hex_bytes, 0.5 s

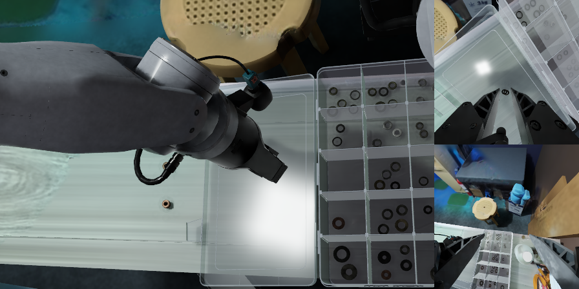R 31 569 300, -6 83 55, 100 4 6, 82. L -194 833 235, 16 99 0, 76 -13 -64, 20. Camera 866, -28 91 29, 96 29 0

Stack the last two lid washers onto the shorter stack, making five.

8008008008008008000227FA7FD8377FF8007FFC47
